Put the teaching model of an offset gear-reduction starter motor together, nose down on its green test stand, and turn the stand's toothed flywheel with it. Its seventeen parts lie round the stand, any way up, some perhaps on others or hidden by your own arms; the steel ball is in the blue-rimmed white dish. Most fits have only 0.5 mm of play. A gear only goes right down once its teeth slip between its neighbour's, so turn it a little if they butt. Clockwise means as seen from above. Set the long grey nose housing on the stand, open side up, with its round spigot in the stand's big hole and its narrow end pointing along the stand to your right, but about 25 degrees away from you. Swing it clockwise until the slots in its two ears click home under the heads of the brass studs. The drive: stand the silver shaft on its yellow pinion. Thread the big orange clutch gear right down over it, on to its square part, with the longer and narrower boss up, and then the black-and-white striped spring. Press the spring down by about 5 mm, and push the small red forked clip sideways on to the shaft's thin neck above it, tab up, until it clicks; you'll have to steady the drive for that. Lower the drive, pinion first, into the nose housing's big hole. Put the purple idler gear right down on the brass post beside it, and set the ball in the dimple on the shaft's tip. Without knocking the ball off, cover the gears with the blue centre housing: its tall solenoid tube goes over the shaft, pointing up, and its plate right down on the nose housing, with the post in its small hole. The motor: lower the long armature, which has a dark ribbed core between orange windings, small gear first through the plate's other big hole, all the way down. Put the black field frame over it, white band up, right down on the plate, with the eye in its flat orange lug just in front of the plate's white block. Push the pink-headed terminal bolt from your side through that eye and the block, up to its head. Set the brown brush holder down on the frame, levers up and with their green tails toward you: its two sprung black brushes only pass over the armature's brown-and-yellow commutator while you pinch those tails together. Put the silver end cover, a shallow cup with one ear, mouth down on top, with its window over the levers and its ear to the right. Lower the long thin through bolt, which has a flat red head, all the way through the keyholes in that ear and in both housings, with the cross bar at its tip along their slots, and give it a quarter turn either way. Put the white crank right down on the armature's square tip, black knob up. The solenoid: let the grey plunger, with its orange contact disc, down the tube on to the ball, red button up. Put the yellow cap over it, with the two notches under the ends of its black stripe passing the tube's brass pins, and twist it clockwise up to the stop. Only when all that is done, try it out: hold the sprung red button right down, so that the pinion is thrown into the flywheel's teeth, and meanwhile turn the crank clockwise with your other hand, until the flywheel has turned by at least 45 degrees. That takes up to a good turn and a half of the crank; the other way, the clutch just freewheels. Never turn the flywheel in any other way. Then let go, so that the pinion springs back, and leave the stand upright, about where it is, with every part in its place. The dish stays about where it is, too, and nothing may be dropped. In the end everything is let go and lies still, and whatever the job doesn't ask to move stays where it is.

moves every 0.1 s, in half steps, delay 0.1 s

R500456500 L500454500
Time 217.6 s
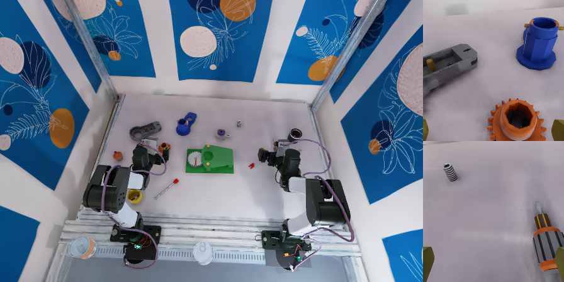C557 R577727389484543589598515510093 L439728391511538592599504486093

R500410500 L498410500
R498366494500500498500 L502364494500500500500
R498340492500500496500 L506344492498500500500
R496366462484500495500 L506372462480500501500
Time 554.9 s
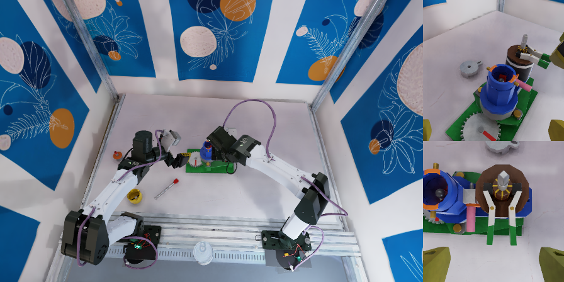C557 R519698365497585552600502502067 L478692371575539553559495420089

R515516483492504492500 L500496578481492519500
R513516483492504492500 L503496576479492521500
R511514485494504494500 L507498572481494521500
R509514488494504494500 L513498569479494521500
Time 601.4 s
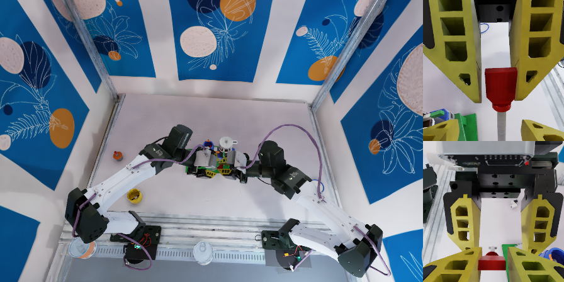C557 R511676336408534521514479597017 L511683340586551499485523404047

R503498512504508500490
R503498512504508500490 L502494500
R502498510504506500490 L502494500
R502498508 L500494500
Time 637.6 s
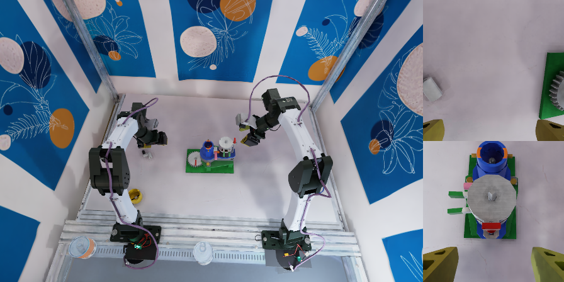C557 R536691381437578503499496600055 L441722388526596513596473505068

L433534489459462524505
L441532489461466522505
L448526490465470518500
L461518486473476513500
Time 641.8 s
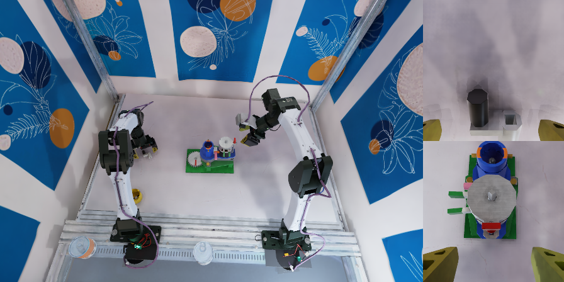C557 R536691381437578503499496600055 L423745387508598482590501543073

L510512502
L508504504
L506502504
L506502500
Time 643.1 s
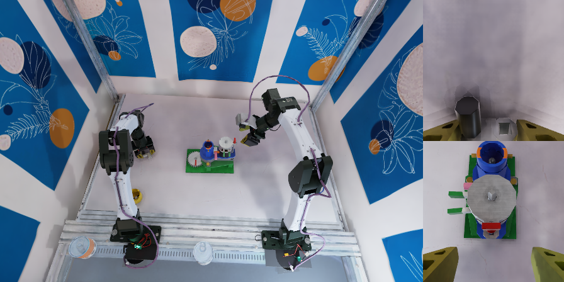C557 R536691381437578503499496600055 L424747387510598483590498544037

L500498500500502500490
L500498500500502500490
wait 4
R498494498508512510500 L506472490498502500490
R496488496515522521500 L509446482494502498490
R495478488519532531500 L518432489504506498490
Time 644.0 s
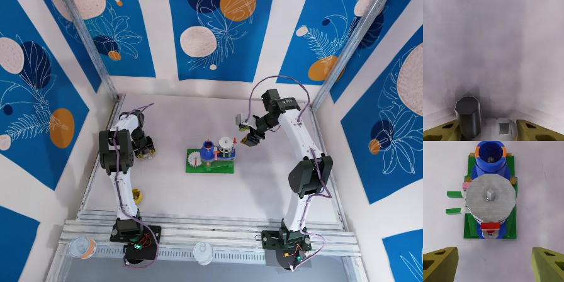C557 R536693380437577504501496600055 L424746386510598482590499544037

R496450492528536539500 L524422507516508497490
R498440490532538543500 L529418521528510497490
R499446486530540545500 L533416527532510497490
R499456480526538543500 L545416520538514494490
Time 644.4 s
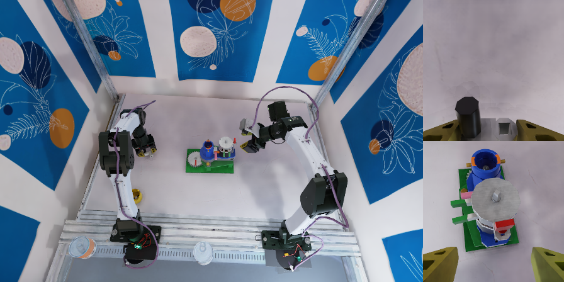C557 R536692375430568521520491598055 L427739386510598485592497540037

R499456482526536541500 L557420515542518492490
R498456492524528535500 L555430514540516492490
R500456490524528533500 L559428517544518492490
R499462486524528533500 L561428521546518492490
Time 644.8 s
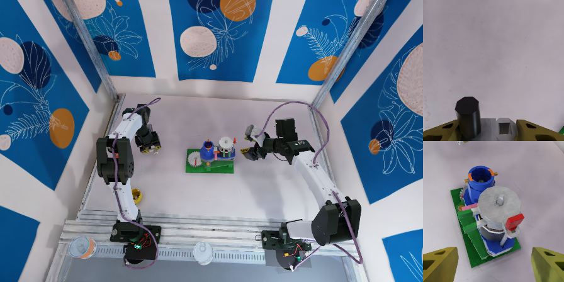C557 R537690370425554538539489591055 L436730386512599498595489531037

R501468484521526529500 L553436520542516492490
R505466484523530529500 L559430521546516492490
R505466482525532529500 L561426523548518490490
R507472482523530525500 L555432522544516492490
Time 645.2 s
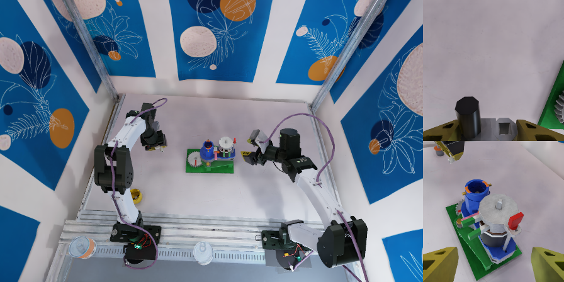C557 R538690365425541552554491584055 L446723385515598512597483519037

R507472478523532527500 L559424525548518490490
R509472476525534529500 L563422525550518490490
R509480476521530525500 L555428524546516490490
R511474477523532527500 L561420525550518490490
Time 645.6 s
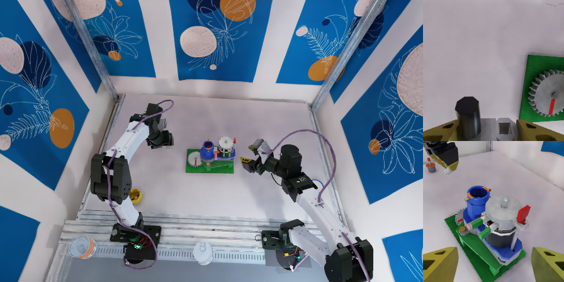C557 R538691359427532561563493578055 L454716385519595523597478508037

R513470479525536531500 L563416527551518488490
R513476479523534527500 L555422524548516490490
R519470483523538529500 L559414525551518488490
R524464489526542533500 L563410527553518488490
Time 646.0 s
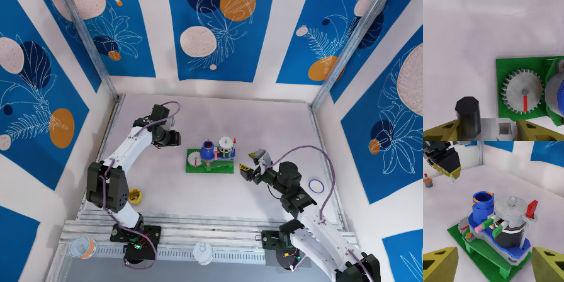C557 R537691353432521570571496571055 L463710385526590534597475494037

R526468493523538529500 L557416525549516488490
R528470503519532523500 L561408527553516488490
R529464513515526517500 L561404527555516487490
R523470511513518513500 L555408526554514490490
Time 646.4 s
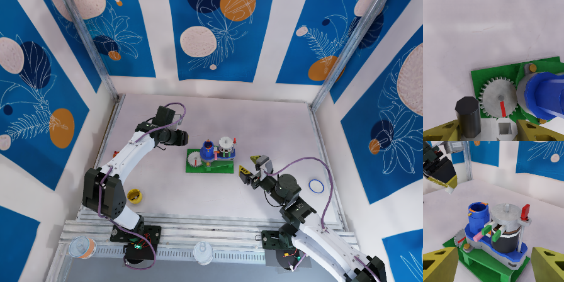C557 R537689350439510578579499561055 L473703385533583544594472481037

R516476505513512511500 L549410528552512490490
R512476501512510509500 L541414528550510490490
R510478502512508509500 L539414528549508488490
R508482500510506508500 L541412526551508488490
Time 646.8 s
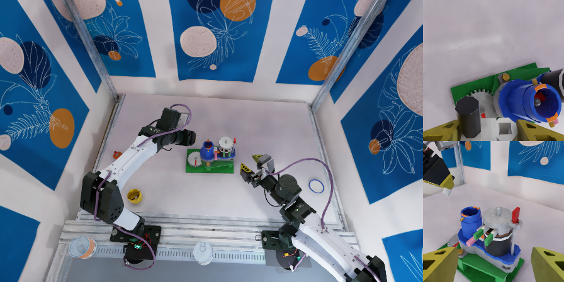C557 R539689351443508582582500557055 L482697384541575551590473467037

R506486500508504506500 L543410524551510486490
R504488500506502504500 L545410524551510486490
R500494500 L545410522551510486490
L547410520551510486490
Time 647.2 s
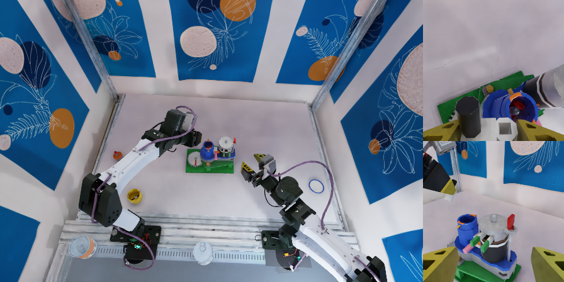C557 R540686352445502583583500555055 L490693384548568556587475457037

R498504498 L559406519559514481490
R498506498 L571400519567516479490
R498506500 L581400518573520477490
R500504500 L587396518577520474490
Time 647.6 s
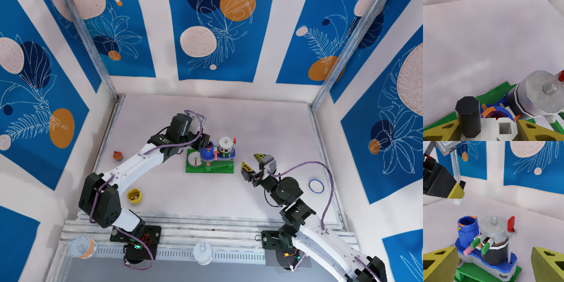C557 R540686351444502583583500556055 L499692383555559559581479445037

L581404520573520473490
L571416521565516475490
L559432521555512477490
L547438518545508480490
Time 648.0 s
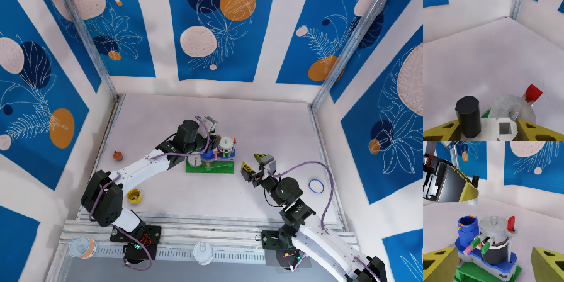C557 R540686351444502583583500556055 L511688382566542562572489431037

L537442514541506482490
L529444515537504482490
L523452513533502482490
L521456513529502483490
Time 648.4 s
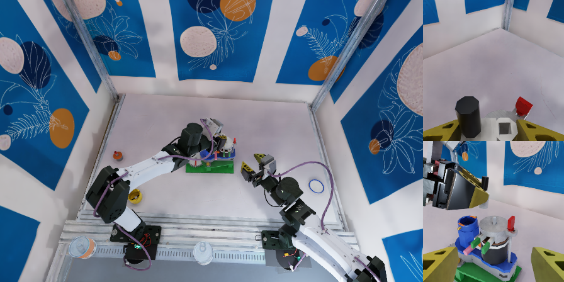C557 R540686351444502583583500556055 L517688382571534562567495426037

L519456511529502483490
L519456511527502483490
L520456509527502483490
L518454509525502483490
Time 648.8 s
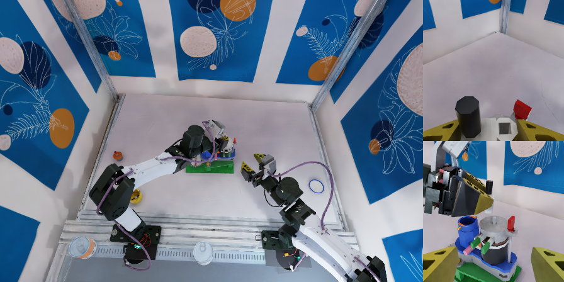C557 R540686351444502583583500556055 L519690383572531562566498425037

L512452507523502483490
L506450508521500483490
L504448508519500485490
L504450508519500485490
